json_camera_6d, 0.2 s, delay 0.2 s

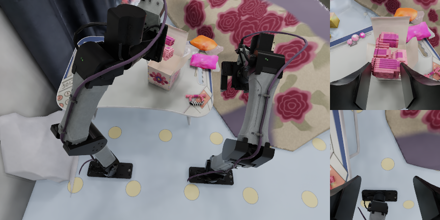R 269 -83 741, -1 1 100, 100 6 1, 87. L -29 -207 579, 40 -60 69, 89 42 -14, 47. Camera 638, 2 -49 -87
{"right": {"position": [0.269, -0.083, 0.741], "rotation": [0.058, -0.998, 0.011, 0.998, 0.058, 0.007], "gripper": 0.087}, "left": {"position": [-0.029, -0.207, 0.579], "rotation": [0.208, -0.677, -0.707, 0.894, 0.424, -0.143], "gripper": 0.047}}

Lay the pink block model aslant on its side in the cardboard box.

{"right": {"position": [0.269, -0.083, 0.740], "rotation": [0.058, -0.998, 0.011, 0.998, 0.058, 0.007], "gripper": 0.087}, "left": {"position": [-0.018, -0.203, 0.601], "rotation": [0.176, -0.749, -0.638, 0.912, 0.368, -0.181], "gripper": 0.002}}
